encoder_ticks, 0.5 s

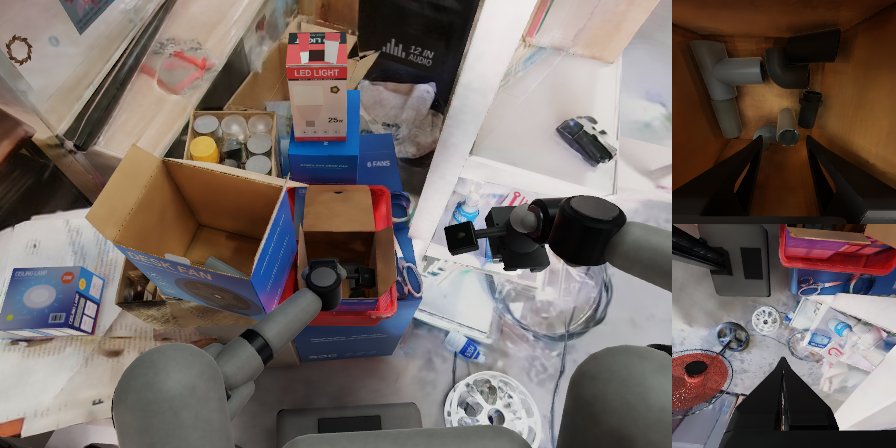R joints -49 87 -61 -143 -5 45 -63, 319 -238 375, 1 0 -100, 100 0 1, 0. L joints -6 18 -48 -90 -63 43 -70, 384 55 71, 0 0 -100, -100 2 0, 52. Camera 44 49 1023, 48 -3 -87, -5 -100 0
1491,3042,1349,419,1986,2554,1327,0,1979,2257,1507,1028,1336,2538,1247,52

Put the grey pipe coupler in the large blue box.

1491,3042,1349,419,1986,2554,1327,0,1986,2247,1515,1050,1335,2520,1266,45
